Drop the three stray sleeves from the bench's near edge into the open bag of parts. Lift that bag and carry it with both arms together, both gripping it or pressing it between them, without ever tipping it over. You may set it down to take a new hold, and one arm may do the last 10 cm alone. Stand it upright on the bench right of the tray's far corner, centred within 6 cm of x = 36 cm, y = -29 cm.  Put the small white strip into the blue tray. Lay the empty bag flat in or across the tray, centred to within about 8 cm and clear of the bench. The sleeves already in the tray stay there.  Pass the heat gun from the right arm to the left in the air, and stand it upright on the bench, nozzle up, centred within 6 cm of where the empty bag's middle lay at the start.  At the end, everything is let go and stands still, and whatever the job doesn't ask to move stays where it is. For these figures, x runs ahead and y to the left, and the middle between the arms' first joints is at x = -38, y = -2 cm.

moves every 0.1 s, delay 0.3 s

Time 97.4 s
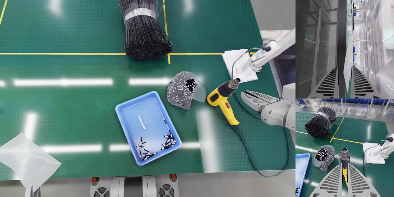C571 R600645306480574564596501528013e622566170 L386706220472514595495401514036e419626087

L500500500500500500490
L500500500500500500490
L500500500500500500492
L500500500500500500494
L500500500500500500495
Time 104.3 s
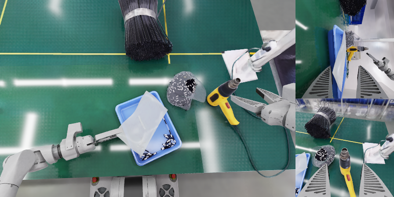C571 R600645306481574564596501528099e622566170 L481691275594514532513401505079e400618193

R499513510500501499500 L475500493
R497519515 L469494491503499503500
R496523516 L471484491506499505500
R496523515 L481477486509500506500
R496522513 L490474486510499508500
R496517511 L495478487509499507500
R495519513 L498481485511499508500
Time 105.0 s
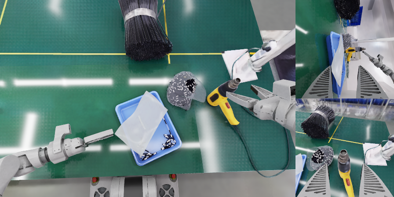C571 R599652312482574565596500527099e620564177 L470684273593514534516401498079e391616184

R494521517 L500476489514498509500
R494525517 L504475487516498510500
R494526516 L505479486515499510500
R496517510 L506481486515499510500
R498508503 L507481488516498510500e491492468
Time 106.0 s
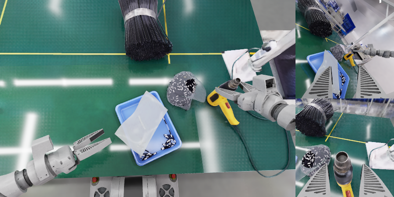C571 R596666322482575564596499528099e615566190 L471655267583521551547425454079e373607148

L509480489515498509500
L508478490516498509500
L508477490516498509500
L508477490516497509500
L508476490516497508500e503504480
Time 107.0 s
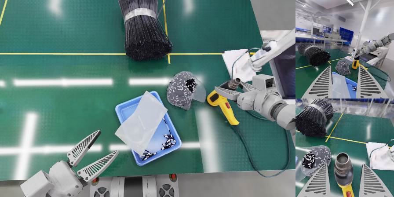C571 R596666323482574564596500528099e615566190 L477632260571515569570479432079e372603128

L502491498506499503500
L502491498505499503500
L502492498504499502500
L502494498504500502500
L502494498504500502500
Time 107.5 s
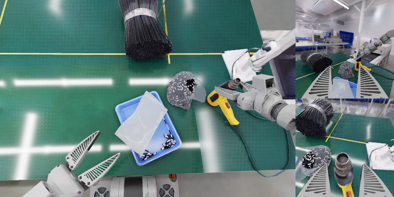C571 R596666323482574564596500528099e615566190 L478627259569511571572491431079e372603126

L502494498504500502500
L502493498504499502500
L500495499
L500497499
hold
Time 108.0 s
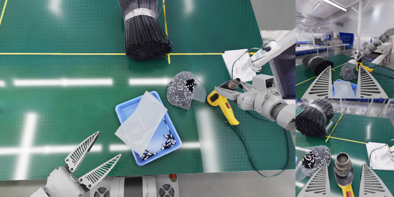C571 R596666323482574564596500528099e615566190 L479624258568510572573498431079e373603125

hold
hold
hold
hold
hold
R500500499499500500490
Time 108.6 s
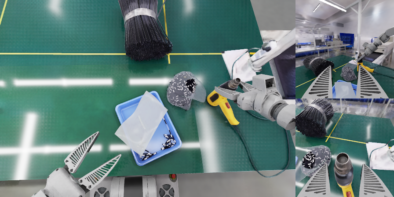C571 R596666323482574564596500528099e615566191 L479623257568509573573500432079e373603125

R500500499499500500490
R500500499500500500481
R500500500500500500481
R501499500500500500481
R501499500500500500481
R500500500500500500481
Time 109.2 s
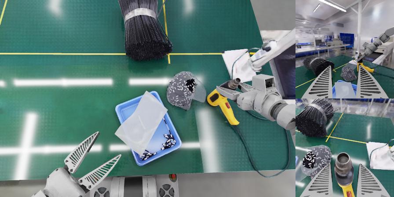C571 R596666322482575564596500528076e615566191 L479623257568509573573500432079e373603124

R500500500500500500481
R500500500500500500490
R500500500500500500490
R500478490500499500490
R499455480
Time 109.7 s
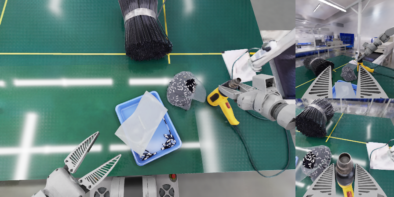C571 R596665323482575564596500528059e615566190 L479623257568509573573500432079e373603124

R495441476501499500490
R490439475502497500490
R486443470502496501490
R485443469503495501490e508514464
R477448472503494501490e505519472
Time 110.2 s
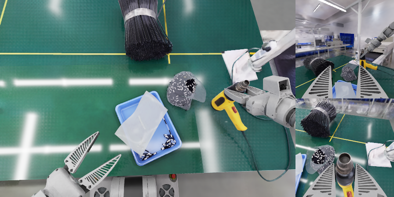C571 R595652313481576562595500530059e619562181 L479623257568509573573500432079e373603124

R470454475502495502490
R467465481502495502490
R470474487502495501490
R467481491501495500490
R465485493501495500490
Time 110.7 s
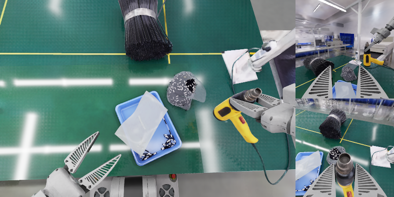C571 R585631297475576560592500538059e622566167 L479623257568509573573500432079e373603124

R464491494501495500490
R464494496501495500490
R462494497501495500490
R463495497501495499490
R463496497501495500490
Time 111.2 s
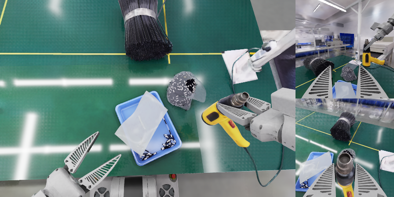C571 R569624291469575559589501546059e622564167 L479623257568509573573500432079e373603124

R463496497500495500490
R462496496500495500490
R463497496501495500490
R463498496501496500490
R462496497500496500490
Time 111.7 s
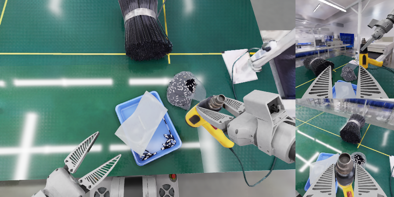C571 R551622288465575556585500553059e621556171 L479623257568509573573500432079e373603124

R462496496500495500490
R463498496500495500490
R462498496500495500490
R462497496501495500490
R462498496501495500490
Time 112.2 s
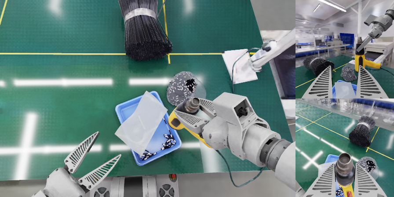C571 R532620285460575553580500560059e618548177 L479623257568509573573500432079e373603124

R462498496500496500490
R462498496500496500490
R462498496500495500490e487496521
R477499498500497500490e493502514
R483504496499498500490
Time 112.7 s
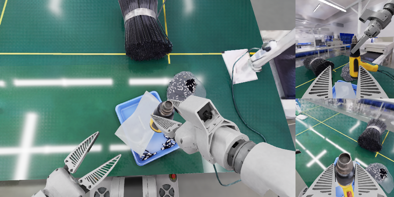C571 R514619282456575550575500566059e612540185 L479623257568509573573500432079e373603124

R480502496500498500490
R475497498500497501490
R485498499
R488498501
R487497501501499501490
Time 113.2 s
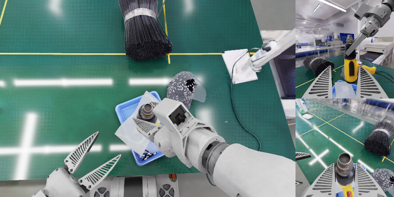C571 R502618279454575547571500570059e608538191 L479623257568509573573500432079e373603124

R486497501
R489498500
R490498500500499500490
R491498500
R492498501e498503505
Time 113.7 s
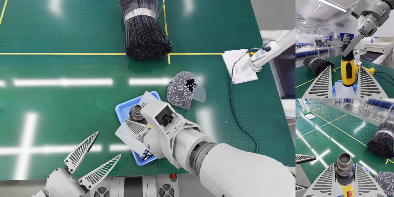C571 R497618278453575546570500571059e605536194 L479623257568509573573500432079e373603124

R493498500500499501490e499504504
R494500500
R496500500
R497499501
R498498502
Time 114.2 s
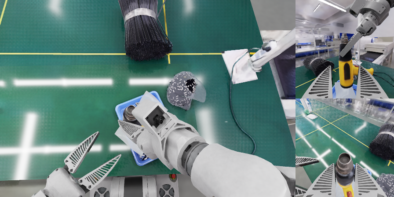C571 R493617278452575545569500573059e603536196 L479623257568509573573500432079e373603124

R498498502
R498498502
R498498502
hold
hold
hold
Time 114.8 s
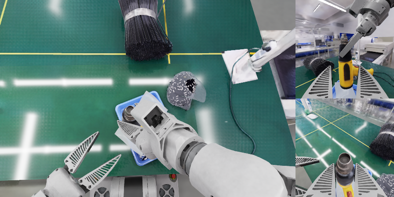C571 R492617278452575545569500573059e602536197 L479623257568509573573500432079e373603125

hold
L510502511500500500525
L520504521500500500525
L521501528501500501514
L520498530
L511495520
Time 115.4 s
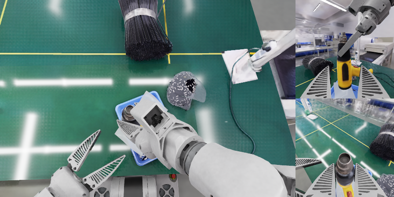C571 R492617278452575545569500573059e602536197 L482625259568509573573498432095e373604128

L509494519
L513501517
L511499519
L505497513
L504499511
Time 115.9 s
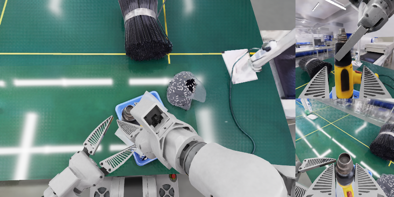C571 R492617278452575545569500573059e602536197 L491626269568509572573499431102e374610143

L506503510
L505502510
L504501508
L503502507
L503502507
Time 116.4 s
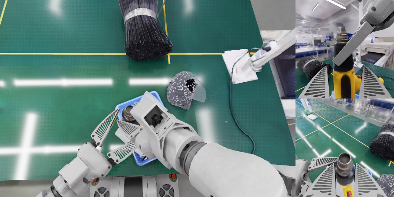C571 R492617278452575545569500573059e602536197 L495625274568509573573500432102e377614150

L502503506
L502503506
L503503506
L501502504
L499502503
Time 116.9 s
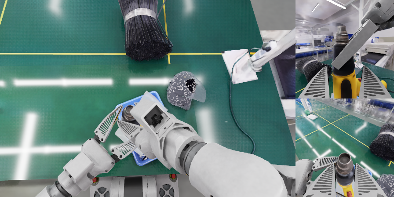C571 R492617278452575545569500573059e602536197 L497625277568508573573500432102e378617153

L499503502
L499503502
L499504501
L499504501
L499503500
L499502500
hold
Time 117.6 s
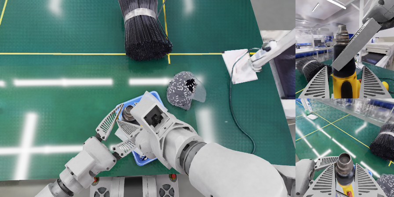C571 R492617278452575545569500573059e602536197 L498625278568509573573500432102e379617154

hold
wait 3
L500500500500500500490
L500500500500500500490
L500500500500500500481
L500500500500500500481
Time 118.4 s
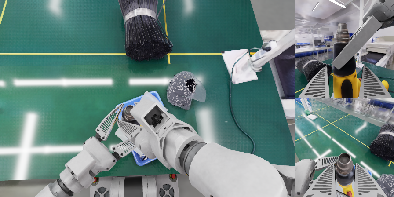C571 R492617278452575545569500573059e602536197 L498626278568509573573500432100e379617154

L500500500500500500481
L500500500500500500481
L501500499500501500481
L501500499500501500490
L501499500500500500490
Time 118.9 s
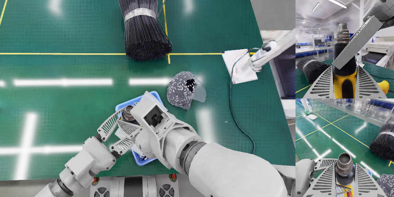C571 R492617278452575545569500573059e602536197 L497626278568509573573500432071e379617154

L501499500500500499490
hold
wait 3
R500500500500500500532
R500500500500500500532
R501501499500500500521
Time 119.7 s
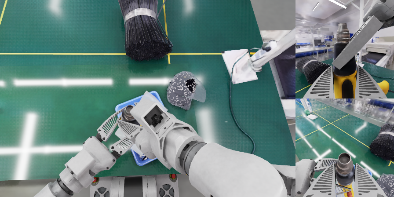C571 R492617278452575545569500573059e602536197 L497626278568509573573500432070e379617154

R501502499 L499497501
R501502499 L499498501
R501502499 L500498501
R501502499
R508490492 L496498504
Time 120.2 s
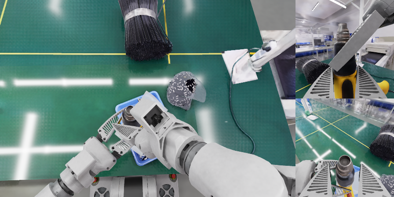C571 R492617278451574546569500573088e603536196 L498626278568509573573499432070e379618154

R515479486 L492499507
R517474483 L490499509
R517473482 L486499510
R518472481 L480497511500498500490
R517472483 L478497511
R509484490e507505491 L473497507499496500490
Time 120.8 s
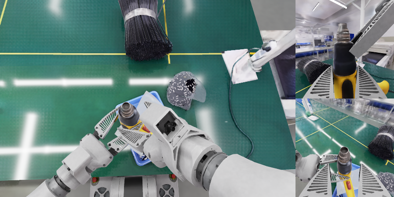C571 R497609273452575546569500573089e607535191 L495626280568509573573500432070e378616154

R503495495e503505499 L467495505499495500490
R501502497 L469496502499495500490
R500502497 L470497501499496500490
R500502498 L468496502499495500490e496495481
R500502498 L469497502499495500490e497497481
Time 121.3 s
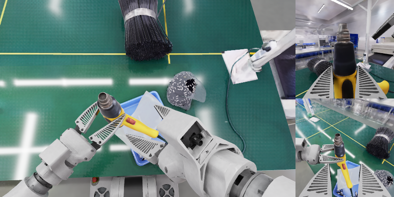C571 R502601269451574546569500572089e611536185 L480622285563508577578500437070e375612149

L470500501498495500490
L469499501499496500490
L470499502499496500490
L469500505498495500490
L467498508499494500490
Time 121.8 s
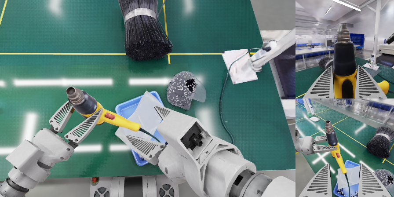C571 R502601268452575546569500573089e611536185 L463618287555508583583500444070e373608141

L468500509499495500490
L468501512498495500490
L468500514498494500490e502504498
L469500515499494500490e502506500
L470498519500494500490
